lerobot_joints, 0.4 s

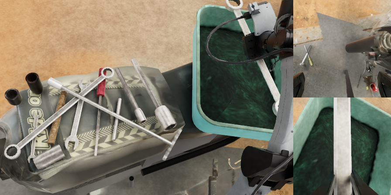R joints -23 111 137 -78 -2 -27, 425 -484 202, 58 -22 -79, 0 -96 27, 20. L joints 13 78 98 -83 5 12, 281 358 169, 46 1 -89, -1 -100 -1, 98. Camera 60 -7 752, 42 -24 -88, -26 -96 13
{"right_j1.pos": -23.3, "right_j2.pos": 111.3, "right_j3.pos": 136.8, "right_j4.pos": -77.5, "right_j5.pos": -1.7, "right_j6.pos": -27.5, "right_grip.pos": 20, "left_j1.pos": 12.8, "left_j2.pos": 77.9, "left_j3.pos": 98.2, "left_j4.pos": -83.2, "left_j5.pos": 5.5, "left_j6.pos": 12.4, "left_grip.pos": 100}

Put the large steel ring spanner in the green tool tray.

{"right_j1.pos": -27.3, "right_j2.pos": 119.0, "right_j3.pos": 138.8, "right_j4.pos": -72.2, "right_j5.pos": 3.7, "right_j6.pos": -18.9, "right_grip.pos": 0, "left_j1.pos": 12.8, "left_j2.pos": 77.9, "left_j3.pos": 98.2, "left_j4.pos": -83.2, "left_j5.pos": 5.5, "left_j6.pos": 12.4, "left_grip.pos": 100}
